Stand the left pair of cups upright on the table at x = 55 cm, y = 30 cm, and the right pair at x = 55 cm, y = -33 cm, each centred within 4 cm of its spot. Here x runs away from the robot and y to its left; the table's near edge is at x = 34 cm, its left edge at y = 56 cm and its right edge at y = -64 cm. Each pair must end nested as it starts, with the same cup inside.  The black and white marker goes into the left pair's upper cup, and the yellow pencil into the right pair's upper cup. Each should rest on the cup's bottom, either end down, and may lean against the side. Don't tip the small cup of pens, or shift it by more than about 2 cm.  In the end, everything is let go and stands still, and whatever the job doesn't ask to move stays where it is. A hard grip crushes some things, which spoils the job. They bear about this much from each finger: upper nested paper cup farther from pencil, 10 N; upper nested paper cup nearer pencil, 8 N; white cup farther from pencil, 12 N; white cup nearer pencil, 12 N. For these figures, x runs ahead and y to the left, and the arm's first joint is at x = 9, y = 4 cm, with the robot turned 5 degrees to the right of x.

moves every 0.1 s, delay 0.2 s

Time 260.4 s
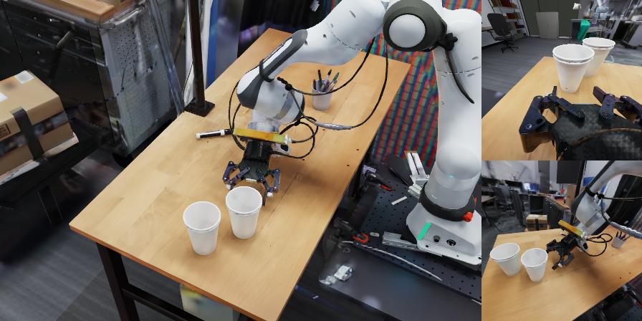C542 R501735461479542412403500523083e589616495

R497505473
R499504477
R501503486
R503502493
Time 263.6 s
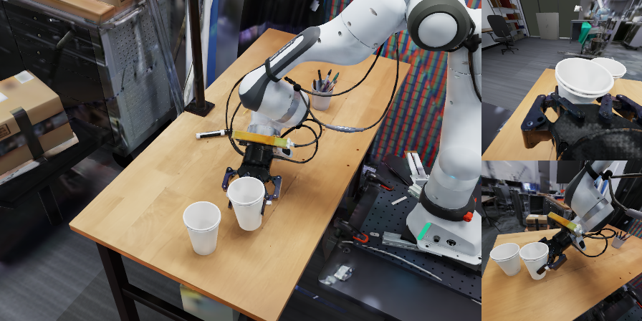C542 R501723447479542412403500524075e597610486

R498501500
R505502512500503500500
R512503523500507500500
R526504541500512500500
R539503555500516501500
R549497561501517502500
R555491562500517503500
R557487558501515504500
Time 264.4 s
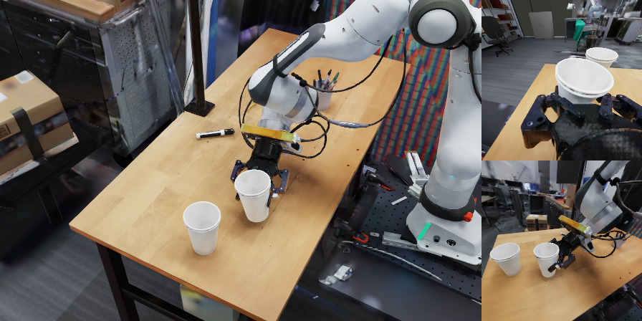C542 R507727459472543414405503532075e600608488

R559485554501513504500
R562485552502511504500
R563485550502509503500
R562485550502508503500
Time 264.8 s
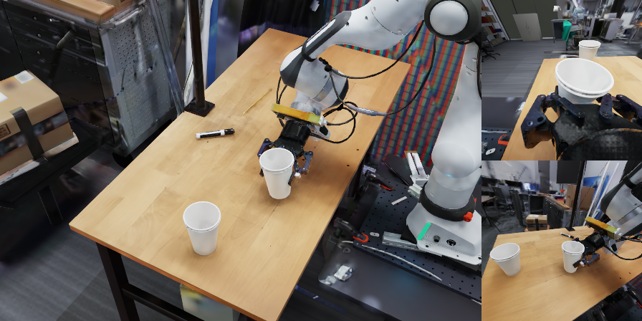C542 R520726476460542419411503545075e609605488

R561484550502507503500
R560484549502506504500
R559484549501506504500
R557484550501505504500
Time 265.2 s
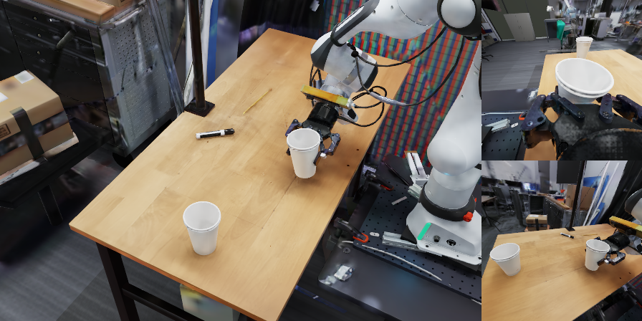C542 R540723496453543423416504554075e620602488

R556484551501504504500
R553484553502504504500
R550484556502503504500
R548486559502503504500
